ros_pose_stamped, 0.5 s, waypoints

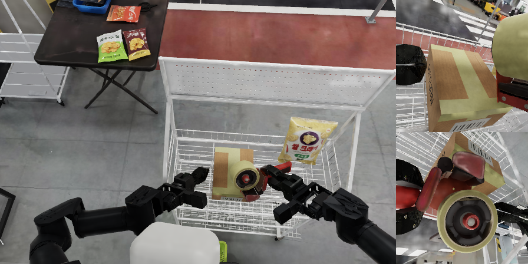R 433 -278 203, 62 52 -59, 50 31 81, 30. L 458 -66 141, 63 -58 -52, -67 -6 -74, 0. Camera 60 -40 1218, 47 1 -88, 2 -100 0
right_pose: {position: {x: 0.4329, y: -0.2780, z: 0.2032}, orientation: {x: 0.407, y: 0.792, z: 0.420, w: 0.174}}
right_gripper: {position: 0.0296}
left_pose: {position: {x: 0.4583, y: -0.0656, z: 0.1410}, orientation: {x: -0.545, y: 0.680, z: -0.485, w: 0.074}}
left_gripper: {position: 0.0000}

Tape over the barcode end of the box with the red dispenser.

right_pose: {position: {x: 0.4503, y: -0.2220, z: 0.1909}, orientation: {x: 0.342, y: 0.910, z: 0.233, w: -0.013}}
right_gripper: {position: 0.0000}
left_pose: {position: {x: 0.3683, y: -0.0385, z: 0.0938}, orientation: {x: -0.385, y: 0.715, z: -0.514, w: 0.276}}
